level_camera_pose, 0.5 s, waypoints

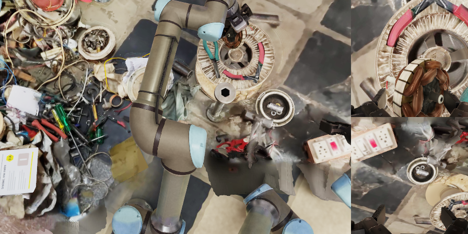R 475 868 186, 2 88 47, -100 -1 7, 87. L 212 1021 599, 36 93 4, -81 33 -49, 87. Camera 1280, -3 97 23, 100 4 0
R619717296502588547400499507087 L553755400536593504419533451087

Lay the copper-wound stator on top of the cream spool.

R619717296502588547400499507088 L546741398535593503419532451088
